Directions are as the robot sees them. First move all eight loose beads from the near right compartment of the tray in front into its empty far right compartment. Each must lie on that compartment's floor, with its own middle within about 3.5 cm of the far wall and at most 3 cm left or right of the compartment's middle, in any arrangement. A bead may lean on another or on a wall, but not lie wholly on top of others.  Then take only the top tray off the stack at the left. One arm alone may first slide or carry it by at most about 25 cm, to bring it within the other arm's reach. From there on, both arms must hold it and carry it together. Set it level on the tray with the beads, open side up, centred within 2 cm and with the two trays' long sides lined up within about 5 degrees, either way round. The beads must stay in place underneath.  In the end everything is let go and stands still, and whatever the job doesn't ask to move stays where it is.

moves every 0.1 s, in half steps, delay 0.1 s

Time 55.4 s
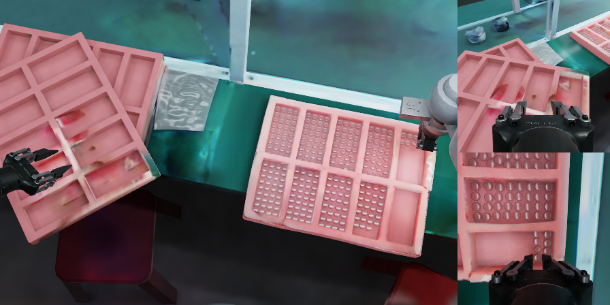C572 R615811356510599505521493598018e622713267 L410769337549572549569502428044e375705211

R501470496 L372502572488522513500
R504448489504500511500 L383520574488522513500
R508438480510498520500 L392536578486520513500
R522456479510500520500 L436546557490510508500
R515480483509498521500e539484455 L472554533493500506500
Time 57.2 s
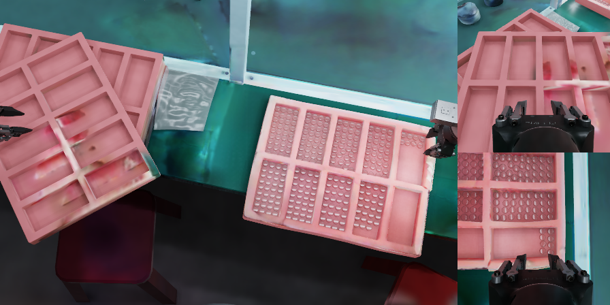C572 R613798351491599512522490597039e633708256 L386782361550582529551500414044e371682260

R393466486501496516500 L520536506
R388466485501496516500 L513526503
R388466483501498514500 L504514501500500502460
R388464483501498516500e497496507 L500504498500500500460
R384464484501496516500e496496509 L502500498500500500470
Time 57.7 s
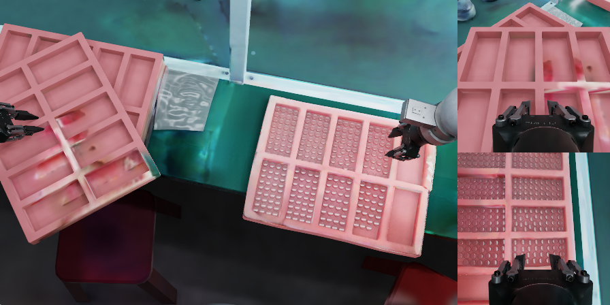C572 R586789348478597513523493597042e633709255 L390788362549582529551500414023e373680265

R393464486501496514500 L500500500500500500485
R387464487501496514500 L502500500500500500485
R387464487501498514500 L502500500500500500485
R384464484501496516500 L502486500
R386464483503496516500 L502474500
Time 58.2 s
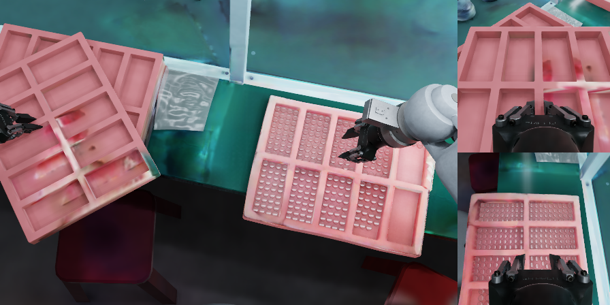C572 R558780344465593513523495597042e631709259 L390788362549582529551500414016e372681263

R388464483501498516500 L525466493502486498490
R399466485503498512500 L548464484502474498490
R403468486502496510500 L580474473501468496490
R396468481500496510500 L598482473503464497490
R392466484503498512500e472452541 L605490465503462497490
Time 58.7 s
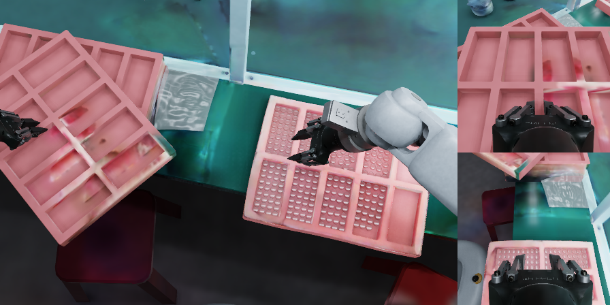C572 R532771340452587513523498597042e629696266 L395783358542583537567499425016e368687247

R396466483503496512500 L607488463503462497490
R390480485501496512500 L607488463502464498490
R385492490501498512500 L608492459502464498490e500496473
R394522494502498510500 L604494459502464500490e497484497
R406546500501498506500 L601496458500464500490
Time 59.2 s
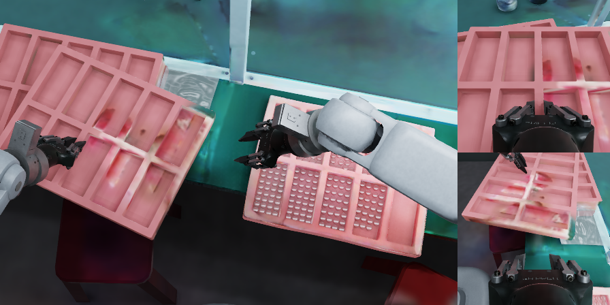C572 R503764337442581513522499598042e620692276 L417782350525582552591500458016e368696229

R435546502e452510535 L585496466500474498490
R460534504e467486526 L561494479500486500490e496476538
R490520510 L527496494502494500490e496474528
R497506505 L512498497
R499500504
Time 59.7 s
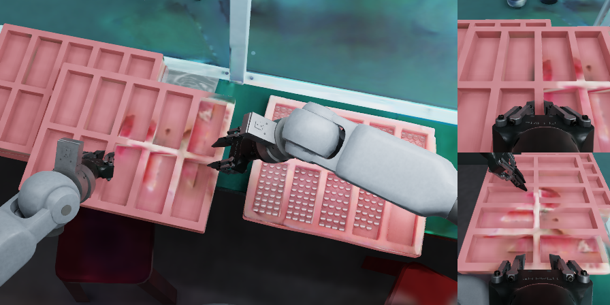C572 R489773337440579513521500598042e610695283 L433782343513582556598500479016e368693234

R499500504 L500496502
L500496502
hold
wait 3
R492512502
R482524502
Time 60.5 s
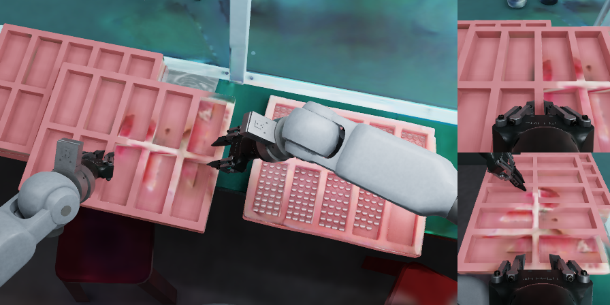C572 R489773338440579513521500598042e610695283 L433782343513582556598500479016e368693234

R473538500
R470544502e466492522 Le499480513
R478536503e470478521 Le497476515
R491524506
R497510505500500500460
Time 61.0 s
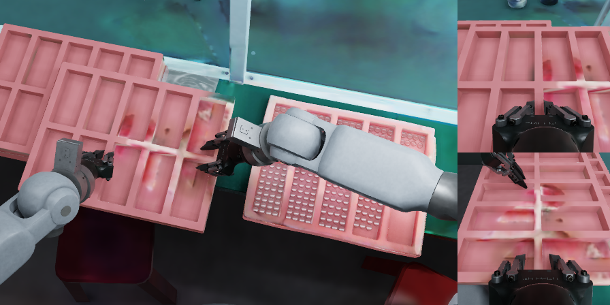C572 R482781338440579513521500598042e603695287 L432782343513582556598500479016e367690235

R498504500498500502460
R500504498498500500470
R502504500500500500486e498494502
R502502500500500500486
R502502500500500498486
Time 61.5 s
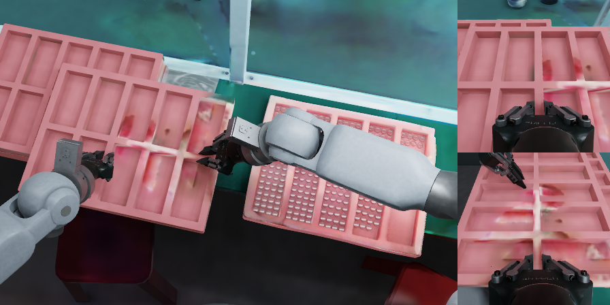C572 R482782339439578513521500598014e602694288 L432782343512582556598500479016e367690235

R514502499 L512498499
R526502498 L524498499
R556502494 L554500495
R579504489e553468472 L578502492
R601504486e567464459 L602502488
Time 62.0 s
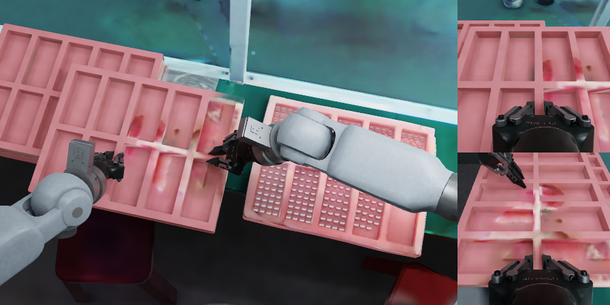C572 R489782338440579513521500598014e608692285 L440782343512582556598500479016e369687245

R616504486 L614502486
R619504483 L619502485
R621504482 L619504485
R621504482 L619502485
R619504485 L620500487
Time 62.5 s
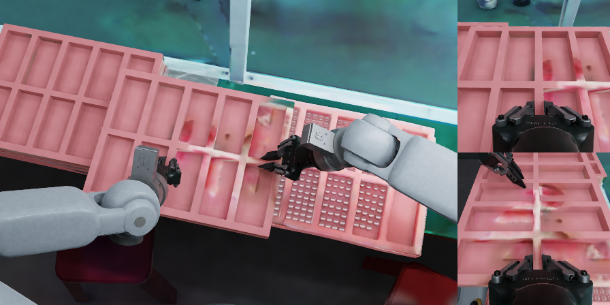C572 R519783336440579513521500598014e625686272 L470783340512582556598499480016e382677281

R619504485e558506426 L618502487
R620504487e554512425 L618502489
R620502489 L619500491
R621502491 L619500493
R623502492 L621500493
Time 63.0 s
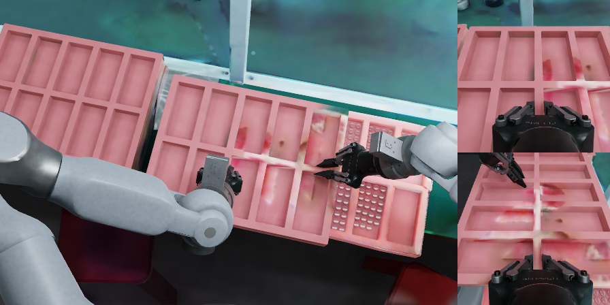C572 R550784332440579512520500598014e638686255 L500783336512582556598500479016e413677310

R621502493e528510439 L621500493e640496552
R621504493e525516444 L620502495e643488539
R618504497 L615502500
R612510497 L610510499
R610518497 L608518497e618508505
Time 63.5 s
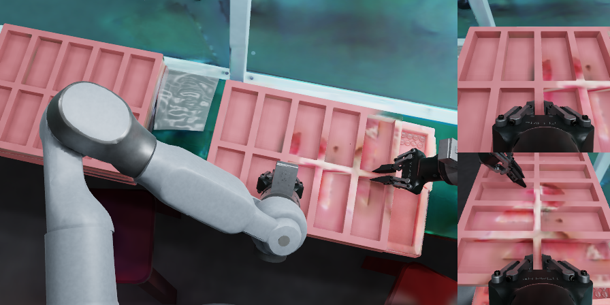C572 R580785329440579512520500598014e644687242 L531784333512582556598500479016e446679320

R596534500 L594532500e608510499
R587544506e498534498 L586540508
R571554505e493540508 L567552508
R557558508 L555556509
R532550507 L530548508
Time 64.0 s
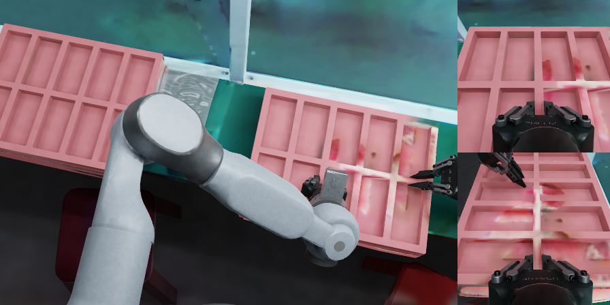C572 R600793328440579512520500598014e644692240 L551793333513582556598500479016e468684320

R513540503 L509540506
R503526503 L501528504
R500518502 L500518502
R500508502 L498508502e510496498
R500504502 L498504502e508494498
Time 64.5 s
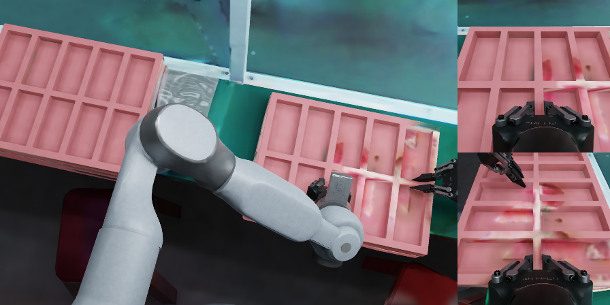C572 R605802329440579512521500598014e642696244 L555802334513582556598499479016e473691319

hold
hold
R500502502500500500523 L498500500500500502522
R500502502500500500523 L498500500500500502522
R498502500500500502519 L498500500500498500518
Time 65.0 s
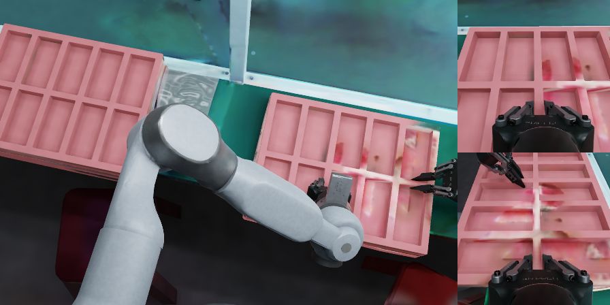C572 R605803329440579513521500598017e642697244 L555802334513582556598499479018e474690319

R496498501500500502506 L497502503500498500505
hold
hold
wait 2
R506478499 L498478492
R514458497 L497454484
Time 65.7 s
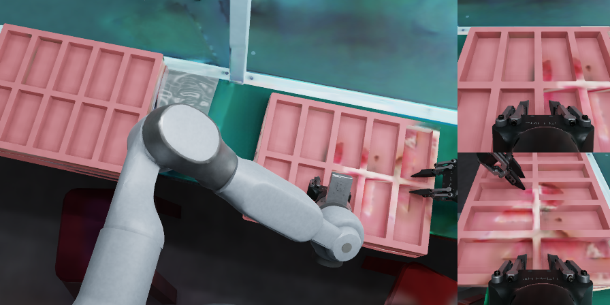C572 R605802329440579513521500598036e642696243 L555802334512582556598500479036e474689319

R519422484 L482422471
R516398470 L457408460
R508412470 L455428461
R498440474e515486446 L462454465
R496472482e507500468 L477480480
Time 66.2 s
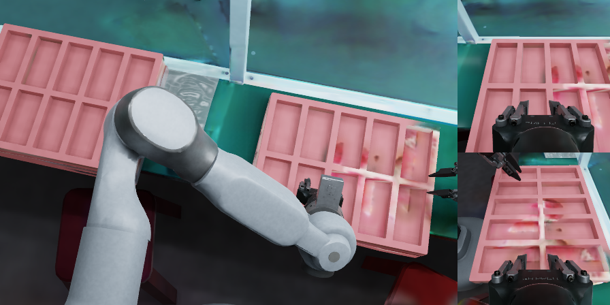C572 R608784324440579513521500598036e646689234 L546785327512582557598500480036e467678320

R497490495 L498492490
R499502494 L503496495
R501502496 L503496497
L503496497
L504496499
hold
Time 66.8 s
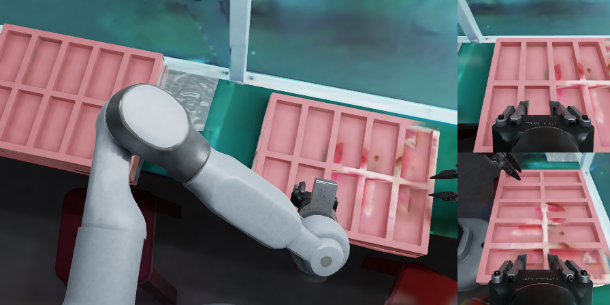C572 R607781322439579513521500598036e647689230 L544783326512582556598500479036e464676320

hold
hold
hold
hold
hold
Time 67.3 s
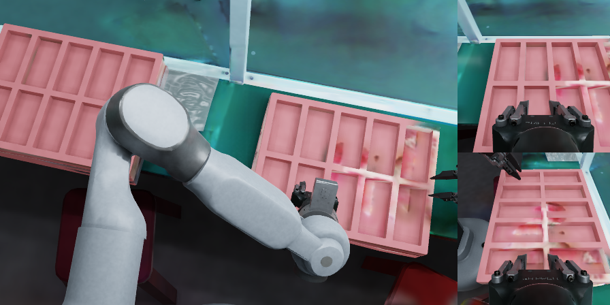C572 R608781322439579513521500598036e647689230 L544783326512582556598500479036e465676320

hold
hold
hold
hold
hold
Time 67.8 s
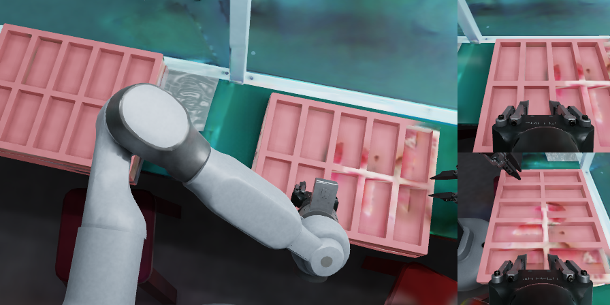C572 R608781322439579513521500598036e647689230 L544783326512582556598500479036e465676320

hold
hold
hold
hold
hold
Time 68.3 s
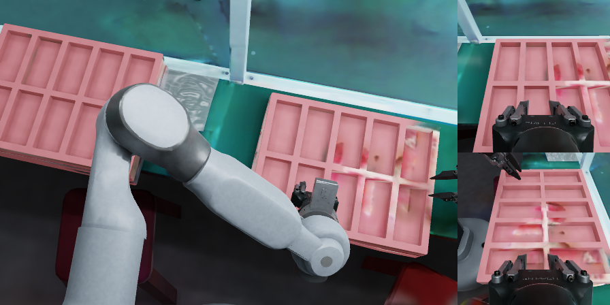C572 R608781322439579513521500598036e647689230 L544783326512582556598500479036e465676320

done
